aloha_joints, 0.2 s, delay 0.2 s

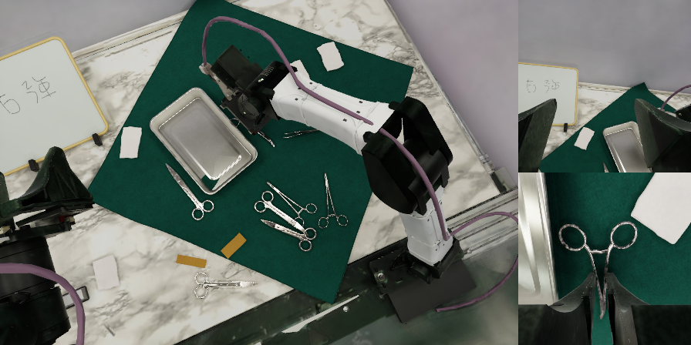R joints 25 128 98 -41 0 2, 426 -106 18, 30 13 -95, 38 -92 -1, 13. L joints -19 56 50 13 -14 -12, 358 222 372, 99 -8 12, -10 -97 24, 88. Camera 155 -2 774, 21 -9 -97, -40 -91 0
[-0.335, 0.975, 0.880, 0.228, -0.242, -0.209, 1.00, 0.442, 2.225, 1.711, -0.719, 0.009, 0.042, 0.15]

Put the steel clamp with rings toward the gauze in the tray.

[-0.335, 0.975, 0.880, 0.228, -0.242, -0.209, 1.00, 0.427, 2.164, 1.853, -0.942, 0.006, 0.018, 0.00]
